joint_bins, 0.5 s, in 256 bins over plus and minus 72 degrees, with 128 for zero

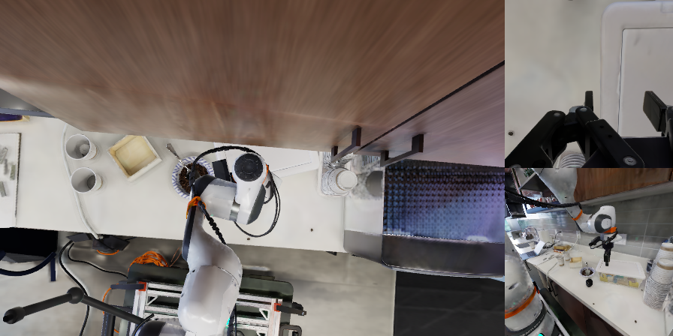R joints -4 -3 -6 -141 -3 138 61, 469 -86 197, -1 -2 -100, 94 34 -1, 50. Camera 350 -92 1560, 11 1 -99, 13 -99 1

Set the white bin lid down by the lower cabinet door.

128 128 128 128 128 128 128 145
